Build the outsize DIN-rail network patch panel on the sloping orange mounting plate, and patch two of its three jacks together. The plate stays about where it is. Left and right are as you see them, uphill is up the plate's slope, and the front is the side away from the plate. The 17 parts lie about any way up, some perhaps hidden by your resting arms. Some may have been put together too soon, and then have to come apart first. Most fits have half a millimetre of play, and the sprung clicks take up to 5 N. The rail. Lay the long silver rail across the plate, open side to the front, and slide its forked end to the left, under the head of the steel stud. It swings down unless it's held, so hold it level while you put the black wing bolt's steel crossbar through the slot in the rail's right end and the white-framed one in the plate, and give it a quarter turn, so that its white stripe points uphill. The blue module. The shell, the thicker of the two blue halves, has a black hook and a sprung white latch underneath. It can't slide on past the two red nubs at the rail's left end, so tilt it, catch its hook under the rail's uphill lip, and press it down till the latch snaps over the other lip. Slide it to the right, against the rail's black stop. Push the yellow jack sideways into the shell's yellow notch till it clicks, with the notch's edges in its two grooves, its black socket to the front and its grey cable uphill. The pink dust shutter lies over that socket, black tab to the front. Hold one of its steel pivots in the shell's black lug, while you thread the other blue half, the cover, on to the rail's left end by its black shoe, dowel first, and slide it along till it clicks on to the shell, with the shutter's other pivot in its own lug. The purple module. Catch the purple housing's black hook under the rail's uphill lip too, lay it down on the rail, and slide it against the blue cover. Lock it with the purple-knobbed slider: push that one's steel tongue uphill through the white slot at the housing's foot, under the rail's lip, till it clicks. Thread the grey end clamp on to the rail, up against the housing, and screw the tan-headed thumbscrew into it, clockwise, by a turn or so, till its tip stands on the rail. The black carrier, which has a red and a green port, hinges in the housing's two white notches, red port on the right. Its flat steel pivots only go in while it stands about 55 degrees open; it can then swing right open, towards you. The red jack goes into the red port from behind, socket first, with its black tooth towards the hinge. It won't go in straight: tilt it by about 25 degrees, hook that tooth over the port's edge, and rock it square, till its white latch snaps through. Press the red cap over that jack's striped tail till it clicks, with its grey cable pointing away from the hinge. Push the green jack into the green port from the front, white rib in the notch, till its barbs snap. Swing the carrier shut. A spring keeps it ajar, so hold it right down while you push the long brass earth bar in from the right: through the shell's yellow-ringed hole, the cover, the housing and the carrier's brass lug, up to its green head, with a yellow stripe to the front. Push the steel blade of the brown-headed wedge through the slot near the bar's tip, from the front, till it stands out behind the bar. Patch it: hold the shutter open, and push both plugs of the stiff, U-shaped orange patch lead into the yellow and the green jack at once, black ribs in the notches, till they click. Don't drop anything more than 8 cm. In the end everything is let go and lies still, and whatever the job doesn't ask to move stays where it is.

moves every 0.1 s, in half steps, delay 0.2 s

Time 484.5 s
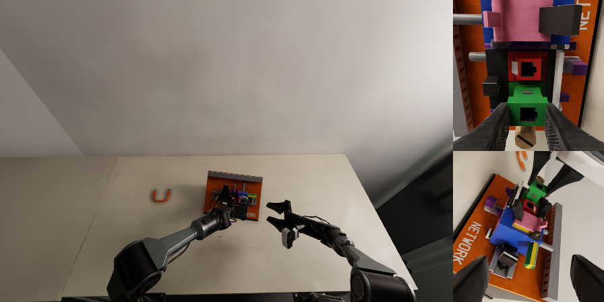C548 R545687338420534550484408537070 L503693352507574567492567427031

hold
L502500499
L504502502501498502490
L504506507
L500510513
L501506510
L501508510
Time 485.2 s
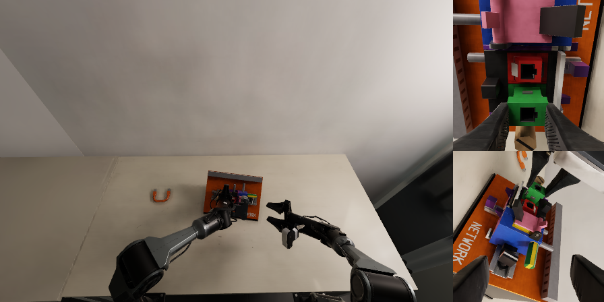C548 R545687338420534550484408537070 L503694353506574567492567427031

L502510511
L502510511
L502512511
L503514513
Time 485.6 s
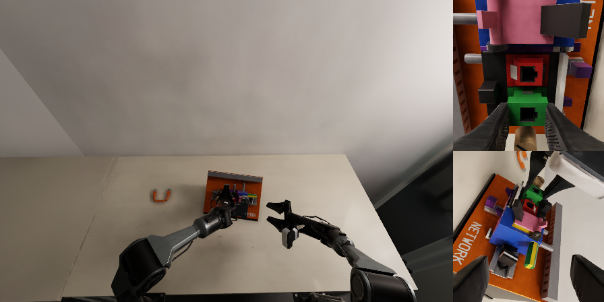C548 R545687338420534550484408537070 L503696354505574567492567427031

L502514514
L502510511
L501506507
L501504504
